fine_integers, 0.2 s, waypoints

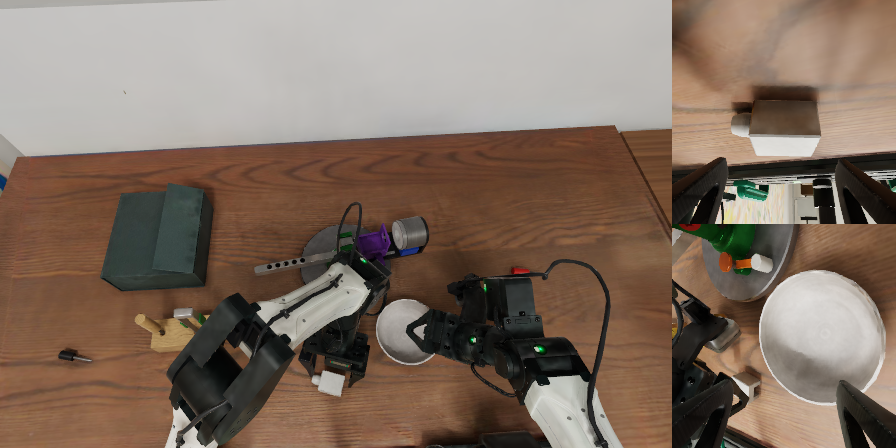R 211 -169 120, 35 47 -81, -16 -82 -55, 65. L 163 3 51, -49 15 -86, -30 -95 1, 68. Camera 55 -3 819, 48 -3 -88, -6 -100 -1
21058,-16937,12017,-25388,3382,-4011,6471,16305,308,5139,-29226,4555,8038,6843

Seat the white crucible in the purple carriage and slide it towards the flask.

21041,-16937,12013,-25387,3380,-4017,6582,15608,371,5617,-30021,4609,7297,6802
